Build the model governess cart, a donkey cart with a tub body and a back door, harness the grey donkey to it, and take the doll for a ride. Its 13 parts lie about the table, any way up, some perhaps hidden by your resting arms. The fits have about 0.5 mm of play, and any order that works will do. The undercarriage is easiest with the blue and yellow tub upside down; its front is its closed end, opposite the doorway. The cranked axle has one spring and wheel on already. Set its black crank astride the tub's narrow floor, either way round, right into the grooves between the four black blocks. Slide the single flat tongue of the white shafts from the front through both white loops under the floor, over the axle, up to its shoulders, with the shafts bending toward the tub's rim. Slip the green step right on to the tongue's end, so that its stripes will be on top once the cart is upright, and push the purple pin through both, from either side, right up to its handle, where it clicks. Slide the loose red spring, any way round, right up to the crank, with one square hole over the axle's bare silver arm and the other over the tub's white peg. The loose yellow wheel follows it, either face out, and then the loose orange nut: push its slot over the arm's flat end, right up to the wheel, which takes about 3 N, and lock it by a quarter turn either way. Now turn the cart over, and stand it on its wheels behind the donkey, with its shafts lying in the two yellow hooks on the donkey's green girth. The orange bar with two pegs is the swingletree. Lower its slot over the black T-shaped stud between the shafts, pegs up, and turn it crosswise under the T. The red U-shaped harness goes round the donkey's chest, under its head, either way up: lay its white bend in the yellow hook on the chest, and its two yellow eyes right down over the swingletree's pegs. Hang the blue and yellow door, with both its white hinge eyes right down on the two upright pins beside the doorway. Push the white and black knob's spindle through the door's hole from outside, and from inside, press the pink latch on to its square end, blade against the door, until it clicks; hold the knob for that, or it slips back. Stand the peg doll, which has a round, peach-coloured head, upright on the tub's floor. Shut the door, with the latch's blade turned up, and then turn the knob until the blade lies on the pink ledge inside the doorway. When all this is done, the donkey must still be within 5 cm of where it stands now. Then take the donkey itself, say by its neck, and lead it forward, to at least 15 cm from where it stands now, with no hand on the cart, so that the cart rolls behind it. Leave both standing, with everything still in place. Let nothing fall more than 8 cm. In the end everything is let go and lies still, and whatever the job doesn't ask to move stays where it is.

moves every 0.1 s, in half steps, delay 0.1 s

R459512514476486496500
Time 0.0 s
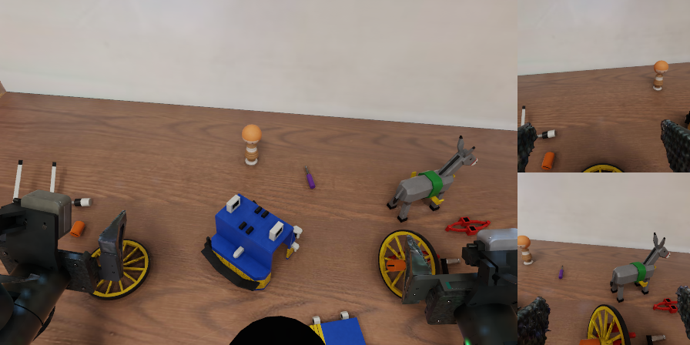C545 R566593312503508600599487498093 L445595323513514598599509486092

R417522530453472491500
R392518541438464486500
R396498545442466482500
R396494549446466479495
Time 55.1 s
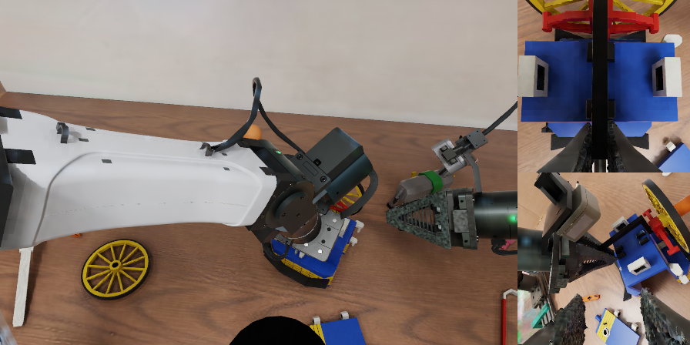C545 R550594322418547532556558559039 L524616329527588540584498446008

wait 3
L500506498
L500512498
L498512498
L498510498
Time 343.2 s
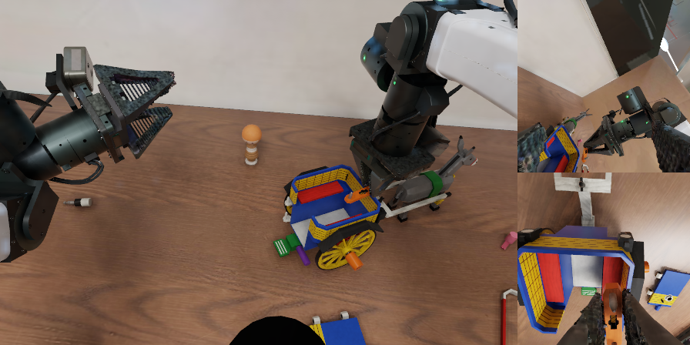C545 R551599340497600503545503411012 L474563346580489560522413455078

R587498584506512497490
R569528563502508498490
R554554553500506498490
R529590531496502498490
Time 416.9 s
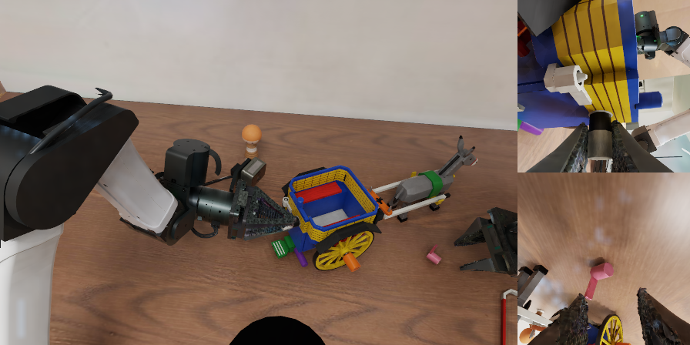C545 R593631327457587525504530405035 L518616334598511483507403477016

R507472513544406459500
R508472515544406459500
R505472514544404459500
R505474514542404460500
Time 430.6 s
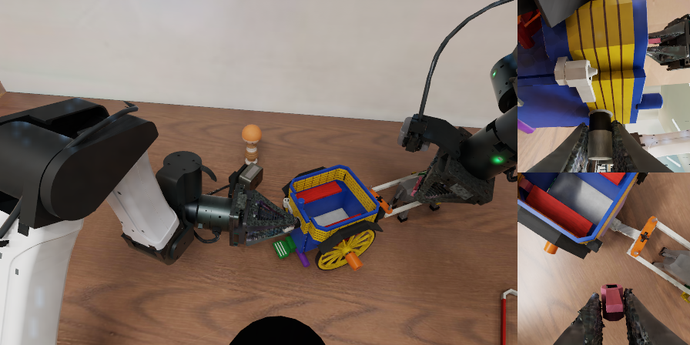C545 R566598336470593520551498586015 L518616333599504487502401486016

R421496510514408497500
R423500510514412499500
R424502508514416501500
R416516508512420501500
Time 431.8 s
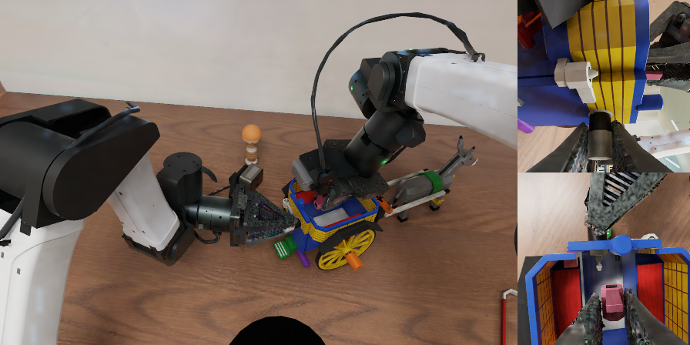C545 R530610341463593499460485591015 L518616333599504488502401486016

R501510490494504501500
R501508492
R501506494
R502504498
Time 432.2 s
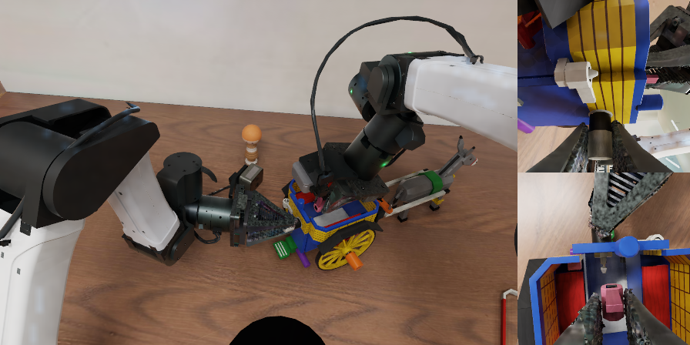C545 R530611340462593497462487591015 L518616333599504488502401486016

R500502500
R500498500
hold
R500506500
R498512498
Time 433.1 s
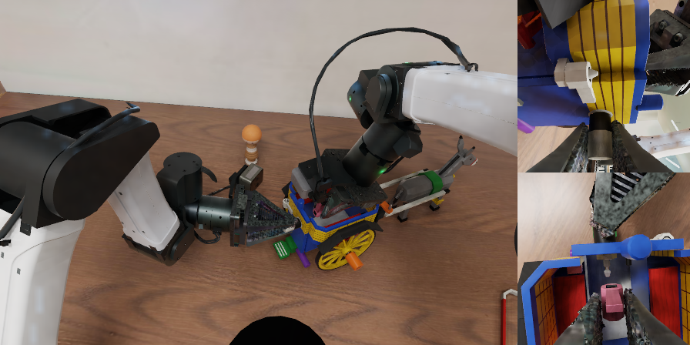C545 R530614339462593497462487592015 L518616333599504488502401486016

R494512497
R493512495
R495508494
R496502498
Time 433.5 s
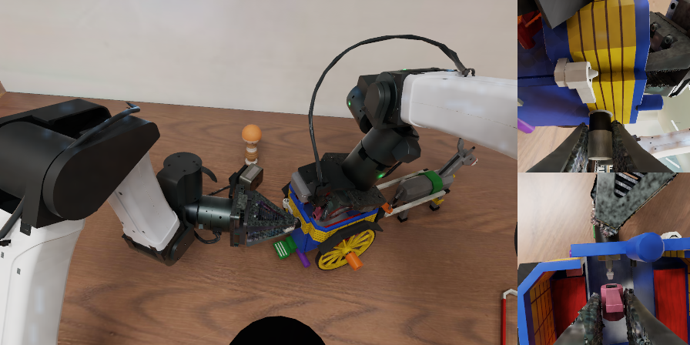C545 R530616339462593497463487592015 L518616333599504488502401486016

R496500498
R496500498
R496500498
hold
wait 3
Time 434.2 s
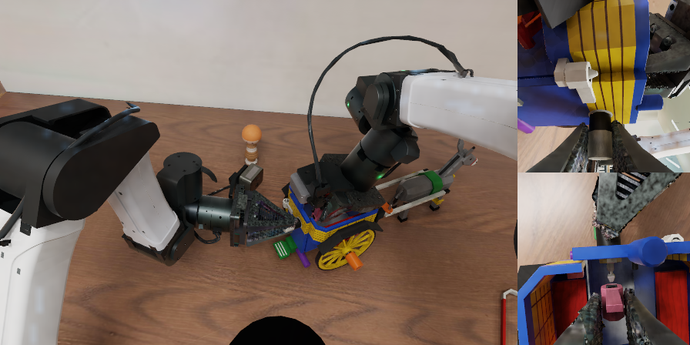C545 R530616339462593497462488592015 L518616333599504488502401486016

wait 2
R498498498
R494498499500498498500
R492498497
R492496497
R498496498
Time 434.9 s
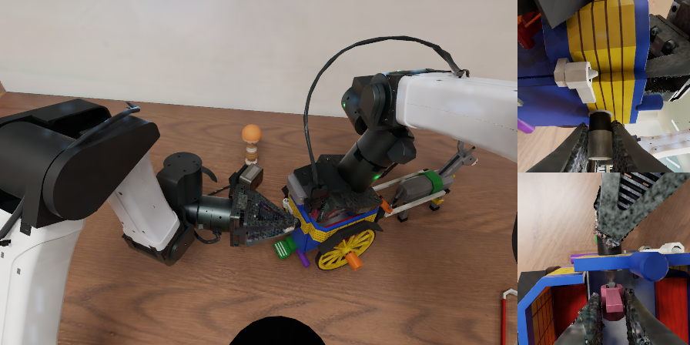C545 R528616338462593496461488591015 L518616333599504488502401486016

hold
R502496502
R502496502
R502496502
R502496502
R502496502
R502496504
R502496504
R502496504
R502496504
R500496504
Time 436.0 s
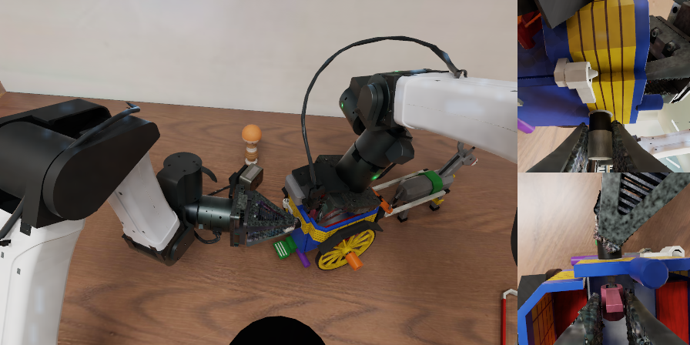C545 R528616338463593496461488591015 L518616333599504488502401486016

R500496504
R500496504
R500496502
R498496502
R498496502
R500496502
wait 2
R496498500 L500500500500500500507
R494498499
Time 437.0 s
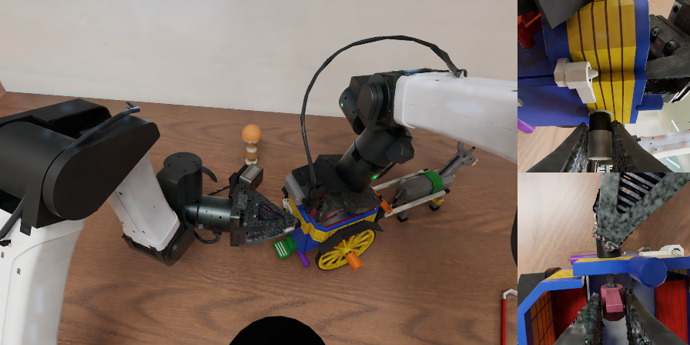C545 R528616338463593497461488591015 L518616333599504488502401486016

R491498495
R489498493
R489498493
R489498491500500502500
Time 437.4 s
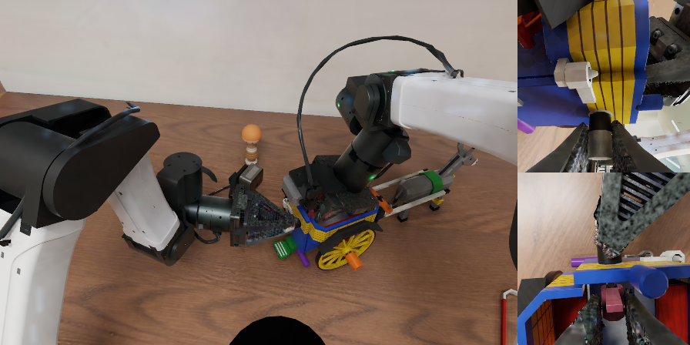C545 R527616338463593496461488591015 L518616333599504488503401486016

R481496488499498506500 L502498504
R472494485497496510500 L505498508502496500500
R468492481495494515500 L507496509
R464490480496494517500 L507496511
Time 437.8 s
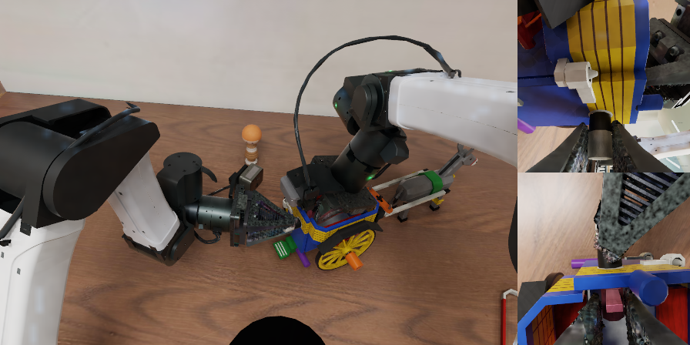C545 R526616338464593496461489591015 L518616333599504488503401486016

R466490481496496517500 L507496513502494500500
R462488478494494519500 L508496515500494498500
R455488476492494523500 L510494517498492498500
R453488475492492523500 L510496517496492498500
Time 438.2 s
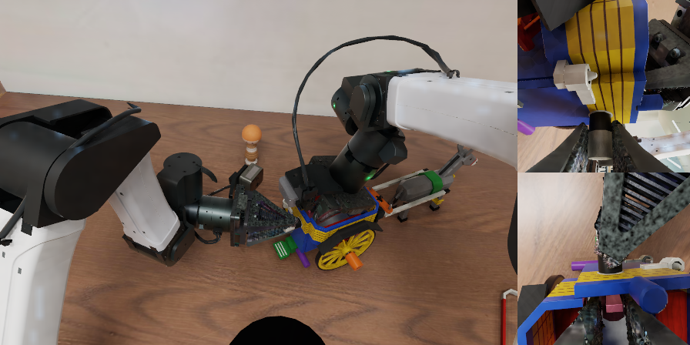C545 R526616337464593496460489591015 L518616333599504488502401485016

R453486475492492523500 L510494517502492502500
R453486475492492523500 L510492517511492505500
R453486477494492523500 L510492517508492503500
R453486477494492523500 L508492517504492500500
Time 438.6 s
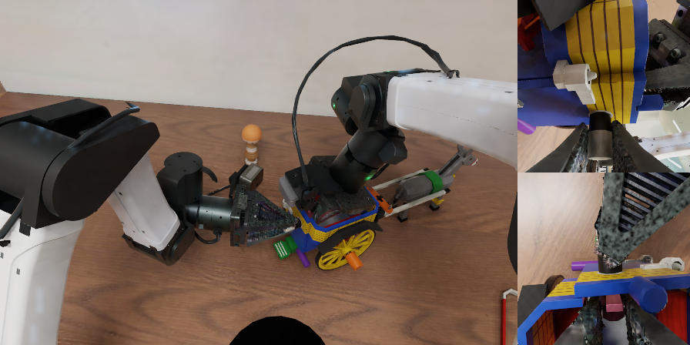C545 R526616337464593496460489591015 L518616333599505488503401485016

R453486477494492523500 L508494517500492498500
R453486477492494523500 L508494517500492498500
R453488475492494523500 L508494517498492500500
R453486477492494523500 L508494517498492500500
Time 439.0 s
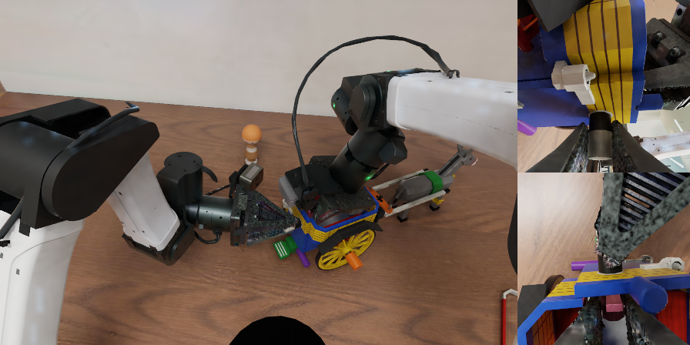C545 R526616337464593496460489591015 L518616333599505488503401484016

R453488475492494523500 L508494517498492500500
R453488475492494523500 L508494517498492500500
R453488475492494523500 L508494517498492500500
R455488474492494523500 L508494517498492500500
R464488480494496521500 L506496516498494500490
R473490487496496517500 L503496514
R479492490497498514500 L501498510496496500504
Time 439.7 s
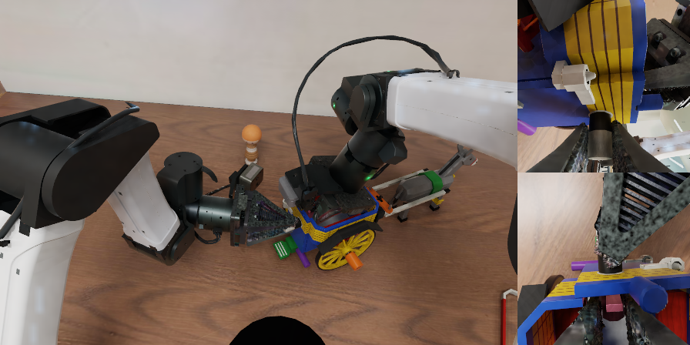C545 R526616337464593496460489591015 L518616333599505488503401484015

R485494493499500510500 L501498508
R492496497499500508500 L498498504496498500500
R500498500500502504500 L498500502494500499500
R500498502500502504508
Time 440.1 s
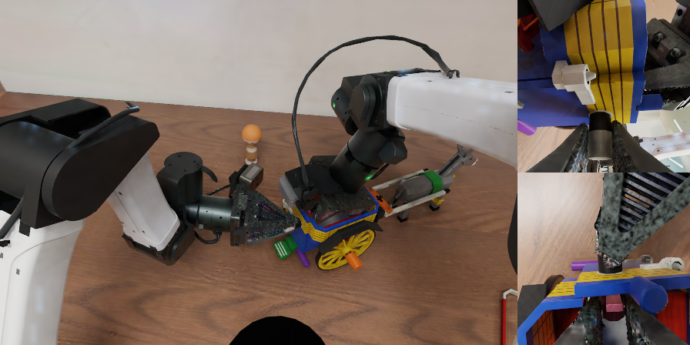C545 R526616337464593496460489591015 L518616333599504488502401484015

R502498502500502504508
R502498502500502504505
hold
R504494502
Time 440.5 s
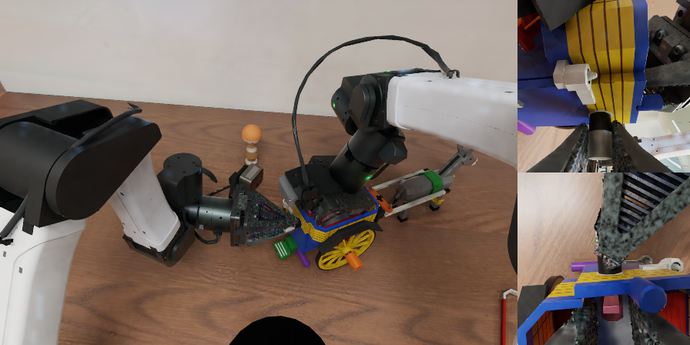C545 R526616337464593496460488591022 L518616333599504488502401486015

R508488501
R514470503
R520456504
R517456506
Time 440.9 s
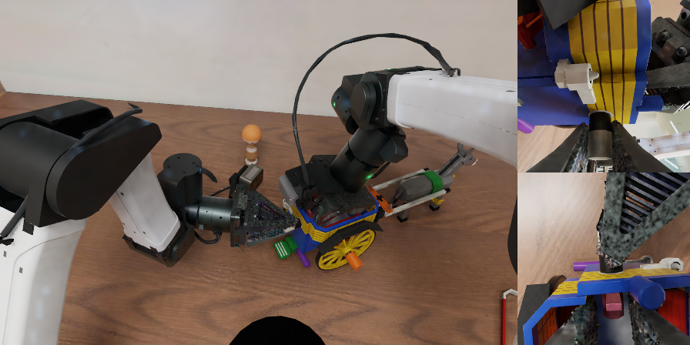C545 R526614337464593495460490591022 L518616333599504488502401487015

R521458510506500503500
R523464508
R523468508
R521470508
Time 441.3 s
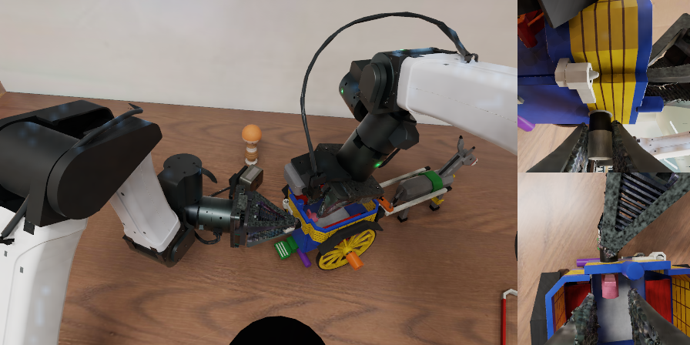C545 R527609337463593495460489591022 L518616333599504488502401488015

R519474508
R521474506
R521474506
R521474506
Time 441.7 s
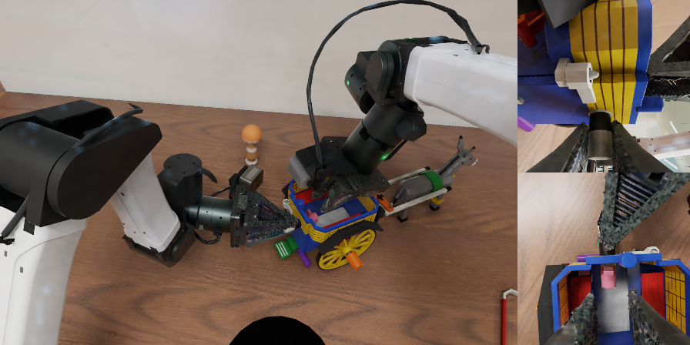C545 R529606337463593495460489591022 L518616333599504488502401488015

R517480506
R515486507
R513490505
R513490505
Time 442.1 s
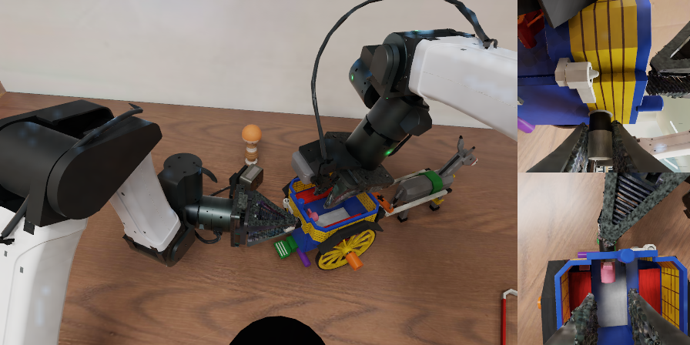C545 R529604338463593496460488591022 L519616333599504488502401487015

R514492503
R514492503
R510492503
R504494502
hold
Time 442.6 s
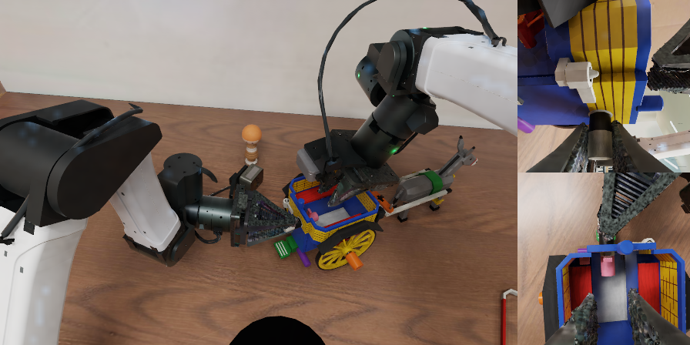C545 R531603338463593497460487591022 L519616333599504488502401487015

hold
hold
hold
L500498500504500502500
L500498500508500503500
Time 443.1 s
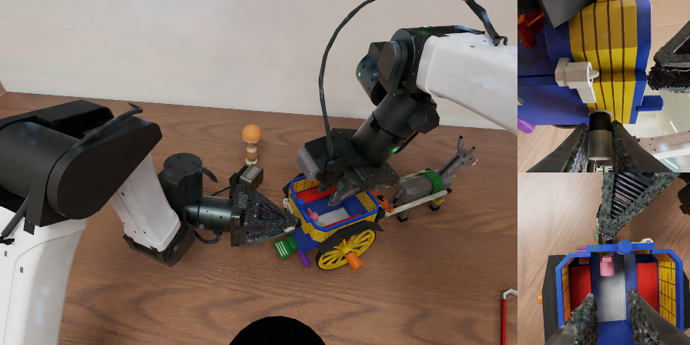C545 R531603338462593497460487591022 L519616333599504488502401487015

L500494500513500505500
L500488498515502505500
L500488498517502504500
L502490498520500504500
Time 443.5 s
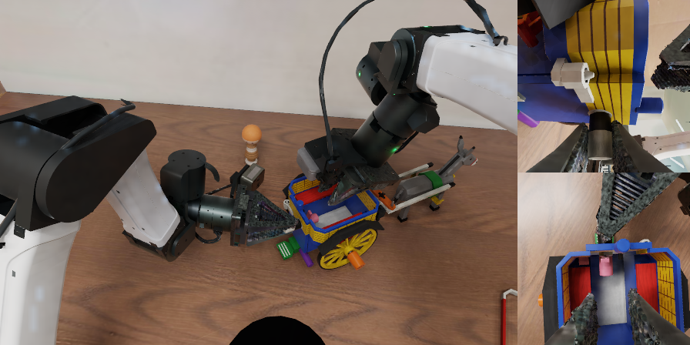C545 R531603338462593497460487591022 L519617333599507487505401484015

L502490498523500506500
L502488500525500508500
L502488500529500507500
L502490500533500507500
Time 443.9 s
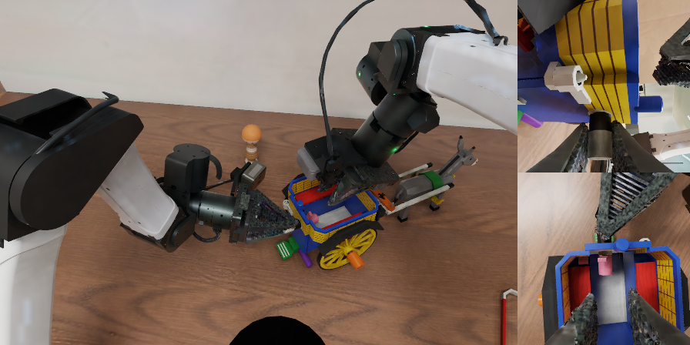C545 R531603338462593497460487591022 L518617333598511486508403479015

L504490502537500508500
L504488502539498510500
L506488501545498512500
L506488503548500513500
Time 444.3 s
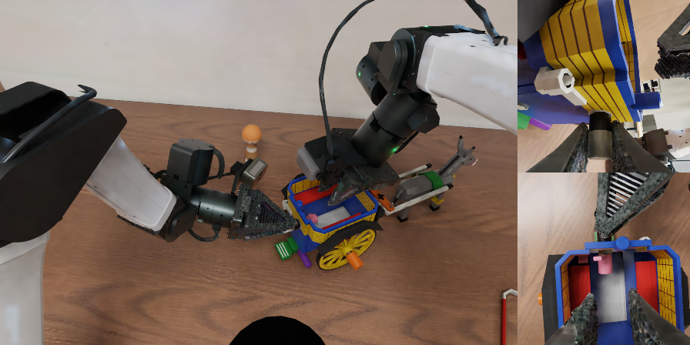C545 R531603338462593497460487591022 L518617333597519487513407465015

L506488503554500517500
L508488503560500518500
L506488503562500518500
L504490504562500520500
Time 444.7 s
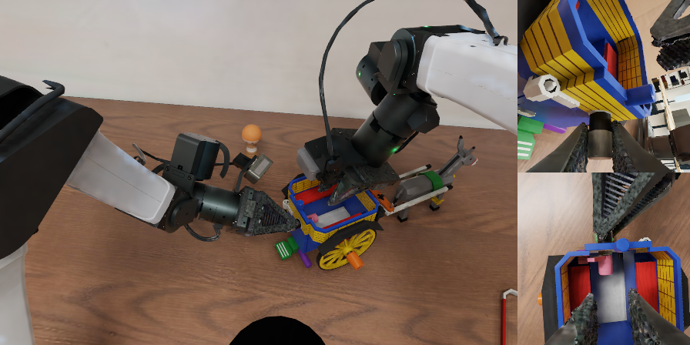C545 R531603338462593497460487591022 L518617333595528491520417449015

L504490502562500520500
L502490502562500520500
L500492498558500520500
L493498495554500521500
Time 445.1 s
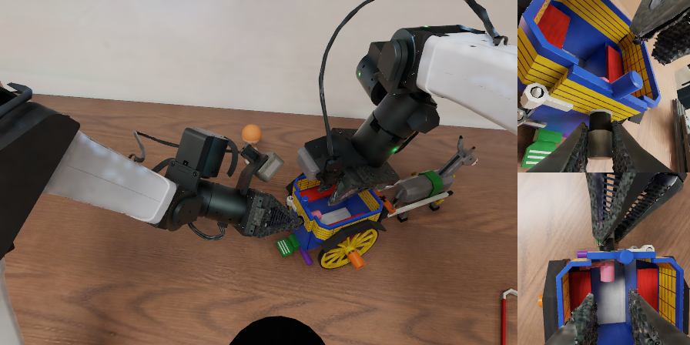C545 R531603338462593497460487591022 L520616334592540502528440425015

L493500493552498521500
L493498493552498521500
L493498493548498521500
L493496495546500519500
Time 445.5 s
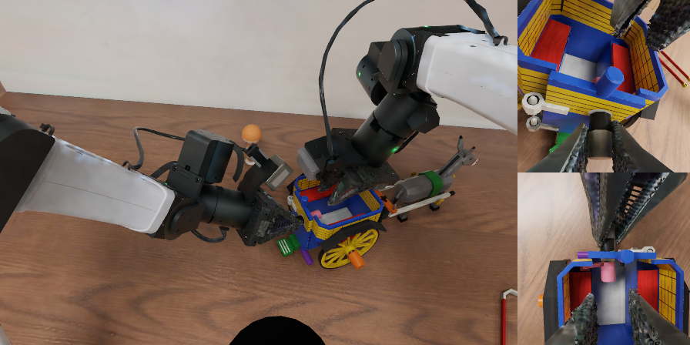C545 R531603338462593497460487591022 L520616334587547514533465412015

L493496495544500518500
L493498493542500516500
L493498493538498514500
L491498491534498515500
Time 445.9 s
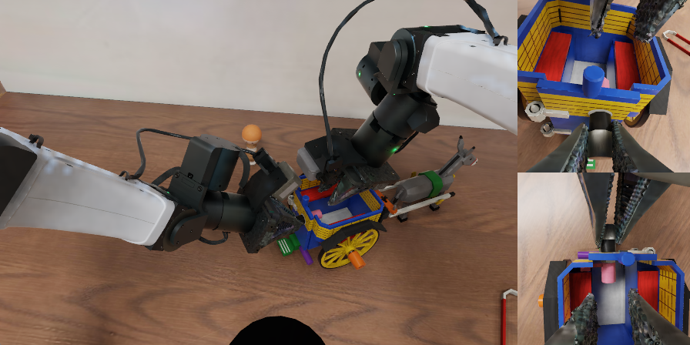C545 R531603338462593497460487591022 L520616335583550524534488407015

L491498491529498513500
L491496493529498513500
L493496493521498508500
L491496491513498505500
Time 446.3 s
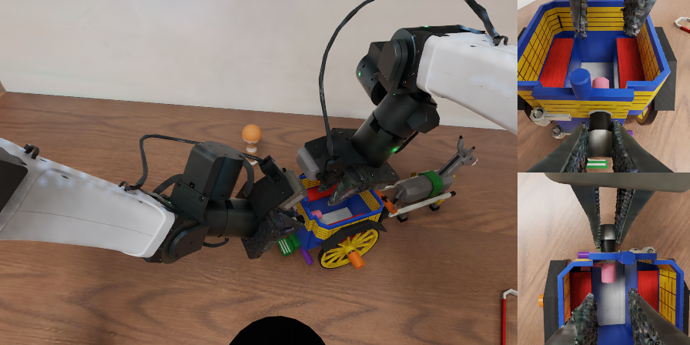C545 R531603338462593497460487591022 L520616335580551531534504406015

L491496491506498503500
L493496489
L493496489
L493496489
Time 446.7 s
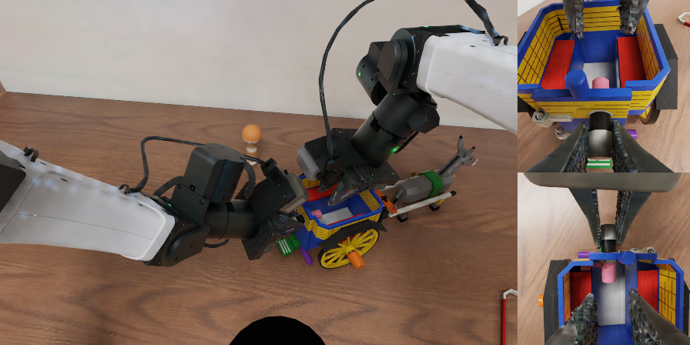C545 R531603338462593497460487591022 L520616335579551533534508406015

L495496490
L499498494
L500500496
L502500496
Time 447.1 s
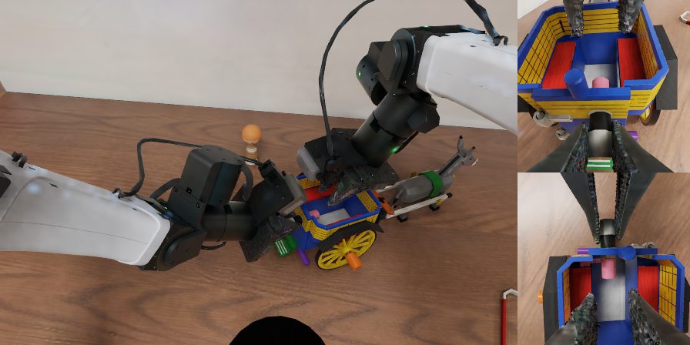C545 R531603338462593497460487591022 L519616334579551535535510407015

L502500496
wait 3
R519480506493526493500
R537458512487550487500
R549464523484564483500
R553484525484568480500
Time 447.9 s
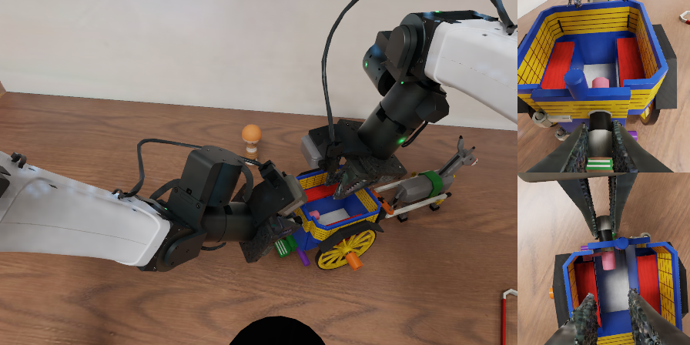C545 R533598339464593498473491596022 L519616334578551535535510407015

R556506520478574478500
R560514520474580477500
R567520525473590475500
R571530529471596473500
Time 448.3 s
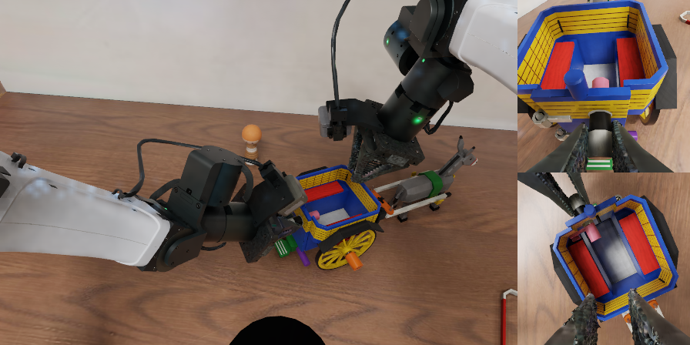C545 R542593342472596503509499600022 L519616334579551535535510407015

R575536527473600473500
R575536527477602474500
R571536525479596476500
R567538523481590476500
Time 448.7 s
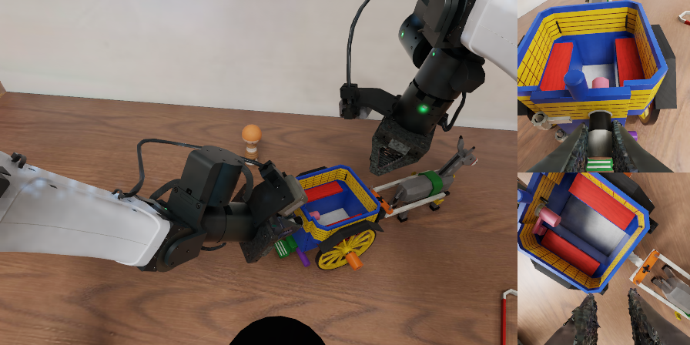C545 R552594346484599505555505583022 L519616334579551534535509407015

R561548522484582478500
R558556518484578478500
R552580515486568479500
R548604517488558481500
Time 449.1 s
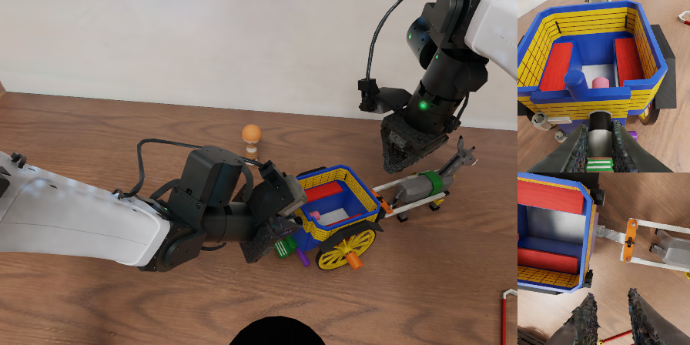C545 R560596349493600504584504554022 L519616334579551534535509407016

R535634505486540485500
R523652492483524490500
R514618482481512492500
R512578479481506494500
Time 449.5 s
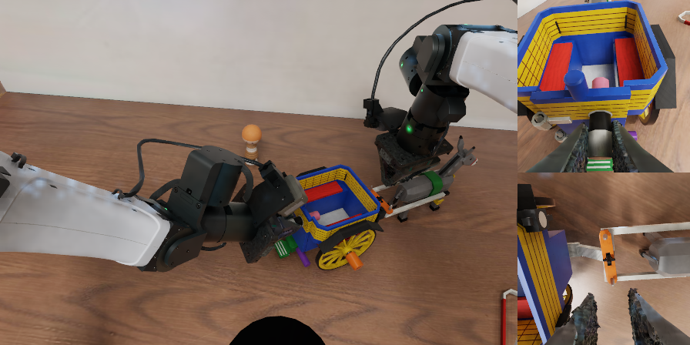C545 R564611352498600506593500537022 L519616334579551534535509407016

R511546487487502493500
R509540491491500493500
R509540491491500493500
R511540489489500493500
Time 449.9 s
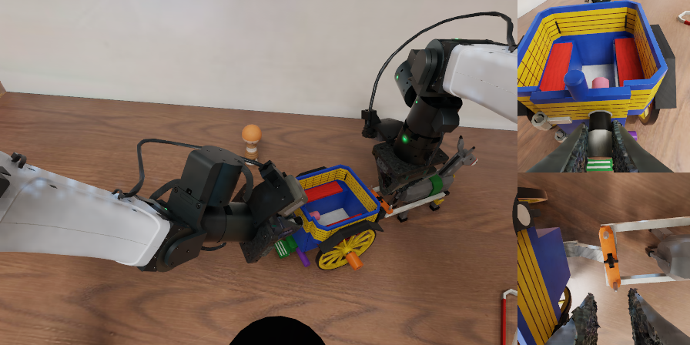C545 R564614351498600504594501535022 L519616334579551534535509407016

R509534489489500495500
R505524493494500497500
R502512496
hold
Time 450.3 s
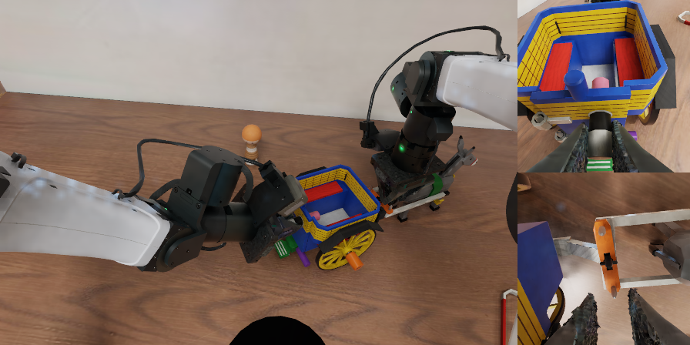C545 R565618350500600499594500535022 L519616334579551534535509407015

hold
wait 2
R498508502
R496516502500498502500
R496516500
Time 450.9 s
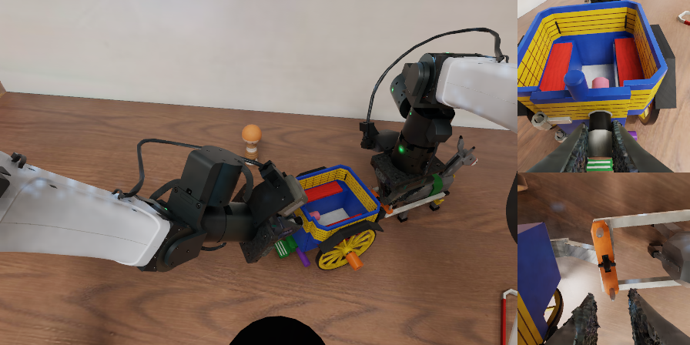C545 R565619350501600500594499535022 L519616334579551534535509407015

R496518498
R496518500498496504500
R496518500498496504500
R494518499496496504500
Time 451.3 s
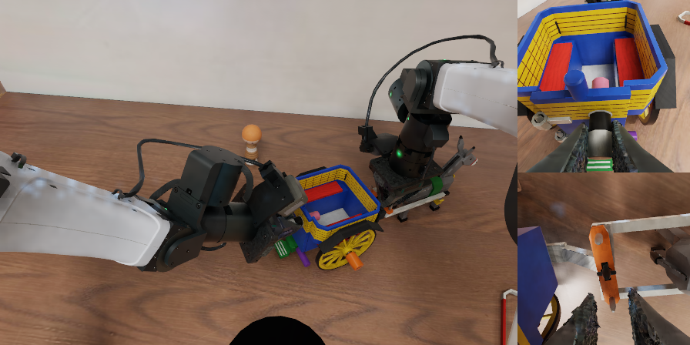C545 R565622351501600500594499535022 L519616334579551534535509407015

R494518499496496504500
R496514500498496504500
R496510498498496504500
R496506498
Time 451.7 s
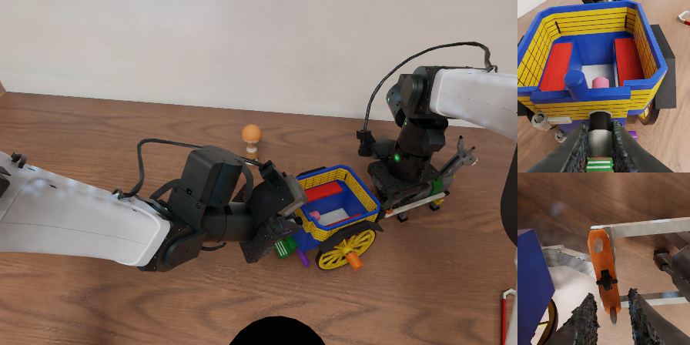C545 R565624351501600499594500535022 L519616334579551534535509407015

R496504500
R496504500
R496504500
R496502500
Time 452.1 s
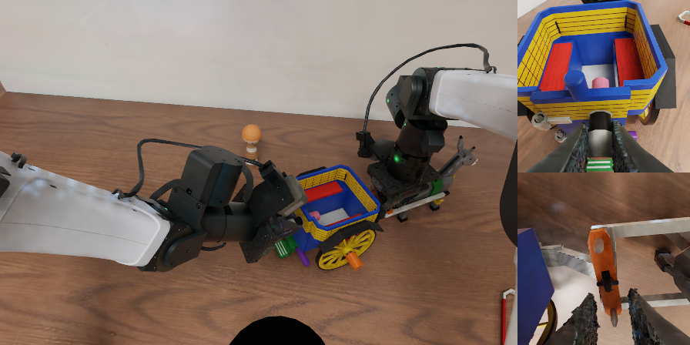C545 R565625350501600499593500536022 L519616334579551534535509407015

hold
hold
hold
hold
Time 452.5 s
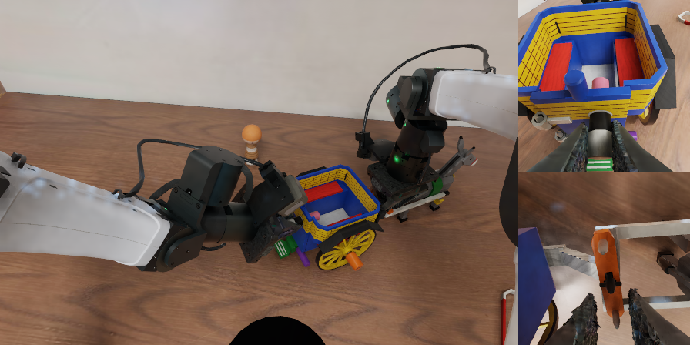C545 R565625350499600498593501537022 L519616334579551534535509407015

hold
R498498500
R496498500
R496498500502500500493
R498498500502500500493
hold
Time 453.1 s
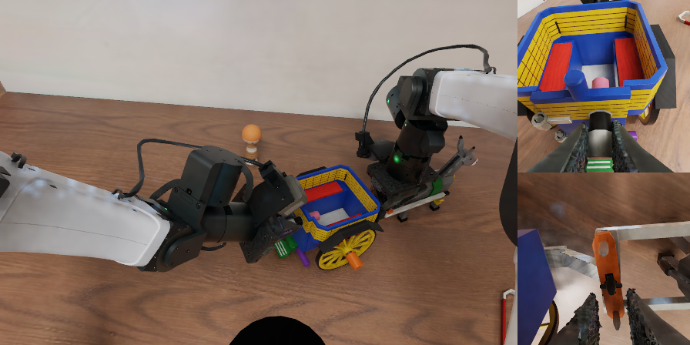C545 R565625351499600499593501537019 L519616334579551534535509407015

R498498496
R498496498
R498496498
R498494500
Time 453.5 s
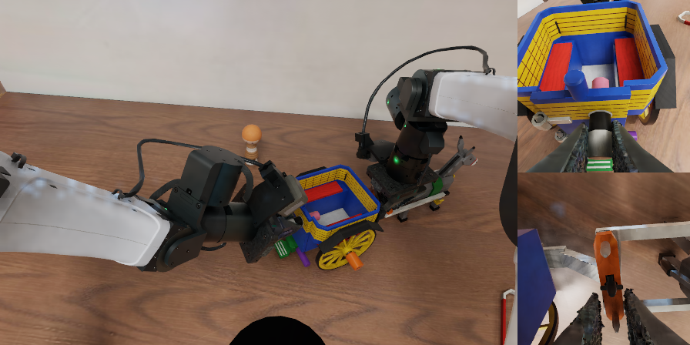C545 R565625350499600499593501537016 L519616334579551534535509407015

R498496500
R498496500
R498496500
R498496500
R500494500
R500494500
R500496500
R500496500
R500496500
R500494500
R500494500
R500496502
R500496500
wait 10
R500500502500500500509
R500500502500500500509
